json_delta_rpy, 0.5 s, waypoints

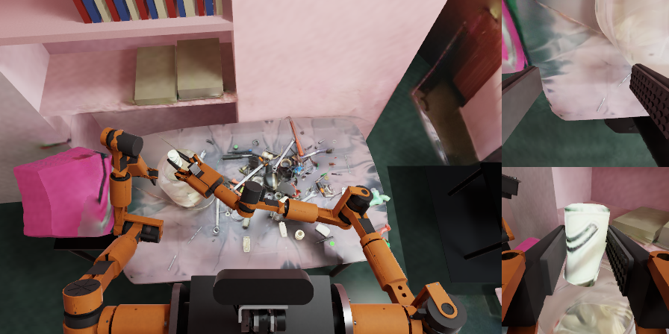R 524 271 367, 64 74 -21, 76 -65 1, 32. L 464 391 291, 1 -2 -100, 3 -100 2, 72. Camera -29 22 1453, 43 0 -90, 0 -100 0

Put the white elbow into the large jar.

{"right": {"position": {"x": -1.3, "y": 0.4, "z": -26.3}, "rotation": {"roll": 0.4, "pitch": 1.0, "yaw": -0.3}, "grip": 0.00}, "left": {"position": {"x": -0.1, "y": 0.0, "z": 0.3}}}
